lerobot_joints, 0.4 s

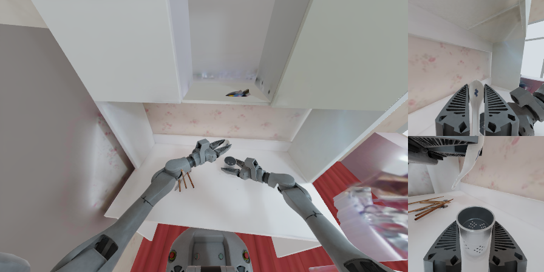R joints -60 -25 -3 -86 10 -1 44, 546 -130 56, 63 68 -37, 73 -68 1, 101. L joints 51 22 25 -102 -19 6 -26, 561 -104 233, 59 -81 -7, -81 -59 2, 45. Base. Camera 55 23 699, 78 1 -63, 0 -100 -1
{"right_j1.pos": -59.6, "right_j2.pos": -25.5, "right_j3.pos": -2.8, "right_j4.pos": -86.0, "right_j5.pos": 9.7, "right_j6.pos": -0.5, "right_j7.pos": 44.5, "right_grip.pos": 84, "left_j1.pos": 50.8, "left_j2.pos": 21.6, "left_j3.pos": 24.9, "left_j4.pos": -102.2, "left_j5.pos": -18.6, "left_j6.pos": 5.7, "left_j7.pos": -26.4, "left_grip.pos": 38, "forward.pos": 0.0, "left.pos": 0.0, "turn_left.pos": 0.0}

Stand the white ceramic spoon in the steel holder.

{"right_j1.pos": -59.6, "right_j2.pos": -25.5, "right_j3.pos": -2.8, "right_j4.pos": -86.0, "right_j5.pos": 9.7, "right_j6.pos": -0.5, "right_j7.pos": 44.5, "right_grip.pos": 80, "left_j1.pos": 49.2, "left_j2.pos": 12.9, "left_j3.pos": 29.0, "left_j4.pos": -88.1, "left_j5.pos": -13.9, "left_j6.pos": -10.1, "left_j7.pos": -27.1, "left_grip.pos": 34, "forward.pos": 0.0, "left.pos": 0.0, "turn_left.pos": 0.0}
